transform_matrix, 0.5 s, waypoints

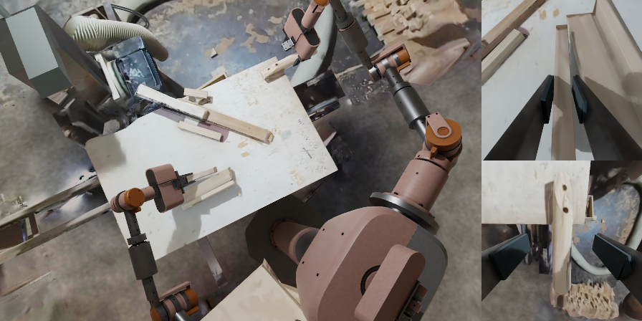R 502 -540 152, 8 16 -98, 88 -48 -1, 77. L 549 42 113, -29 -59 -76, -79 59 -16, 21. Camera 339 37 1275, 8 -13 -99, -83 -56 0
right matrix: 0.475 0.876 0.081 0.502 0.862 -0.481 0.157 -0.540 0.177 -0.005 -0.984 0.152; gripper: 0.077
left matrix: -0.541 -0.789 -0.291 0.549 -0.551 0.594 -0.587 0.042 0.636 -0.157 -0.756 0.113; gripper: 0.021

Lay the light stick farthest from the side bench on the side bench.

right matrix: 0.476 0.876 0.073 0.500 0.862 -0.482 0.155 -0.540 0.171 -0.011 -0.985 0.148; gripper: 0.078
left matrix: -0.622 -0.676 -0.396 0.480 -0.466 0.726 -0.506 0.136 0.629 -0.130 -0.766 0.224; gripper: 0.000
